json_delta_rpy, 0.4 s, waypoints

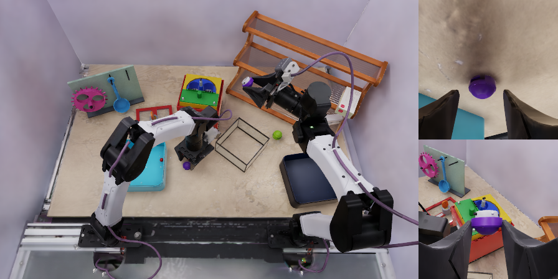R 375 -129 342, 59 80 8, 79 -60 13, 35. L 266 66 24, -1 1 -100, -68 -73 0, 53. Camera -155 3 963, 48 -2 -88, 0 -100 2

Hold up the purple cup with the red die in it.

{"right": {"rotation": {"roll": 0.0, "pitch": -0.1, "yaw": 0.1}, "grip": 0.00}, "left": {"position": {"x": 2.5, "y": -4.6, "z": -5.6}, "rotation": {"roll": -0.4, "pitch": -0.4, "yaw": -0.3}, "grip": 0.59}}
